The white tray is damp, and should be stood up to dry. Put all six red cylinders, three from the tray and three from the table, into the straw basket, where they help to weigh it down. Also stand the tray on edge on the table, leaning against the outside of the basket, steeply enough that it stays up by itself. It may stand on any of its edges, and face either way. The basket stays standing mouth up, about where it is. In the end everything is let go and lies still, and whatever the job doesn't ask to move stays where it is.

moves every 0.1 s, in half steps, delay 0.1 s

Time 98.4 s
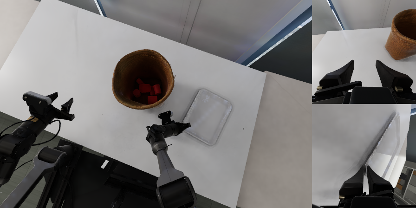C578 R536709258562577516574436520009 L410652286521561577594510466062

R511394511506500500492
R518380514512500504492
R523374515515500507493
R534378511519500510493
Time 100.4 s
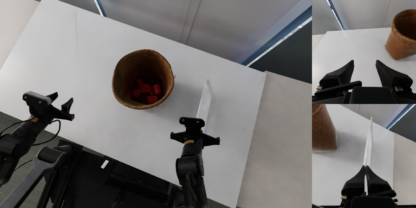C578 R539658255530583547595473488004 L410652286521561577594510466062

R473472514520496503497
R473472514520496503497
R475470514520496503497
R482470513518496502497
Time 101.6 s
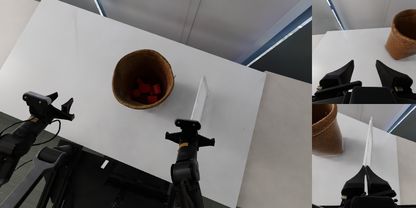C578 R534656256526579555597478486004 L410652286521561577594510466062

R499494503
R501496502
R501496502
R501496502
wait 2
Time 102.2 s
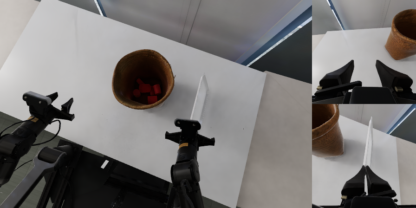C578 R534655256526579556597478486004 L410652286521561577594510466062

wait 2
R486506503504502505497
R473510508506504511497
R449524511511506517497
R430538514512508519497
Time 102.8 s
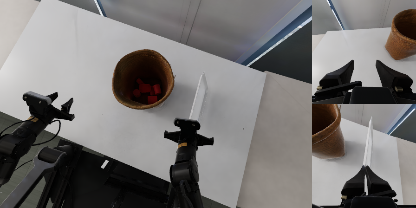C578 R532655257524577559597481484004 L410652286521561577594510466062

R447538507506506515497
R445536508505506513497
R437534509505506513497
R449530506502506512497
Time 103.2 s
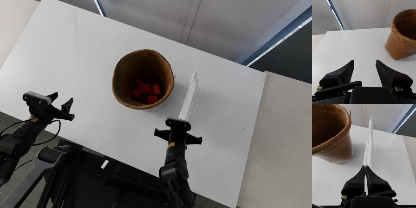C578 R522658260519575563598492480004 L410652286521561577594510466062

R449532506501506508497
R453534507500504504497
R453534507500504504497
R463532503
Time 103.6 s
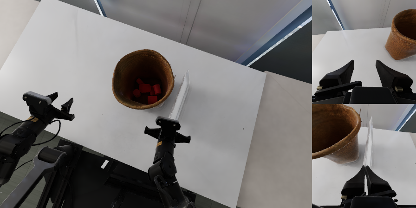C578 R513661261516574565598498478004 L410652286521561577594510466062

R472532504
R479530501
R485530501
R489526500
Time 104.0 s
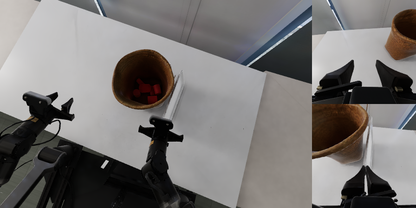C578 R507664263515574566597500477004 L410652286521561577594510466062

R492526497
R492528497
R492528497
R494528496
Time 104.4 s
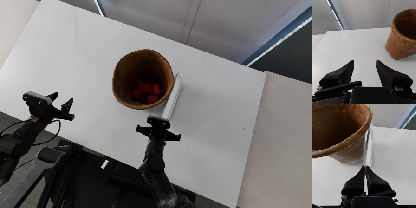C578 R505666263515573566597501477004 L410652286521561577594510466062

R498526494496502495497
R502522493496502495497
R505520492494502496497
R505520492494502496497
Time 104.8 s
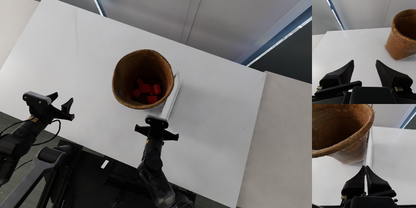C578 R504666264515573567597501477004 L410652286521561577594510466062

R508520493494500496497
R507520491494500496497
R506518493494500496497
R505512496
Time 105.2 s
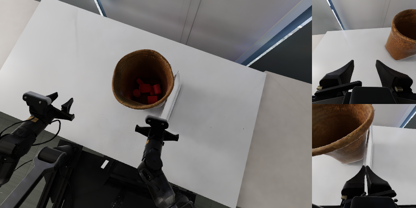C578 R504667263515574566597500477004 L410652286521561577594510466062

R503508497
R503508497
R503508497
R503508497
R503506497
R504506499
R504506499
R504506499
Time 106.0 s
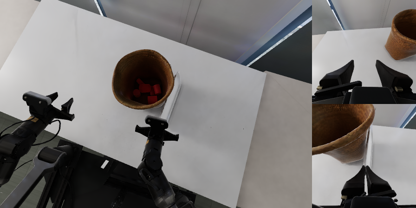C578 R504668263515574566598499478004 L410652286521561577594510466062

R503506497
R504504499
R502504499
R502504499
R502504499
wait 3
R502504499500502500523
R502502499500502500523
R500500500500502500516
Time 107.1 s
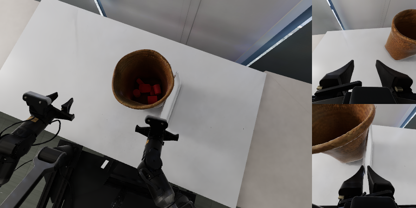C578 R504669263516574565598498478017 L410652286521561577594510466062

R498488501
R499486503
R497486503
R496486501
